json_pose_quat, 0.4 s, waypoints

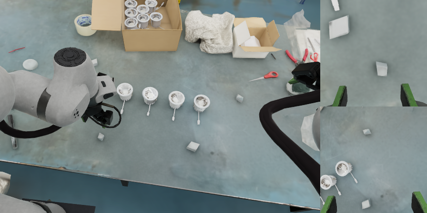R 344 -362 392, 47 -2 -88, -56 -78 -28, 86. L 339 209 99, 0 2 -100, -20 -98 -2, 62. Camera 4 0 848, 49 -1 -87, 9 -99 7
{"right": {"position": [0.344, -0.362, 0.392], "rotation": [0.072, -0.914, 0.324, -0.234], "gripper": 0.086}, "left": {"position": [0.339, 0.209, 0.099], "rotation": [0.009, -0.995, 0.099, 0.000], "gripper": 0.062}}

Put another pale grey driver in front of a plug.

{"right": {"position": [0.344, -0.362, 0.393]}, "left": {"position": [0.319, 0.197, 0.102], "rotation": [0.000, -0.997, 0.084, -0.001]}}
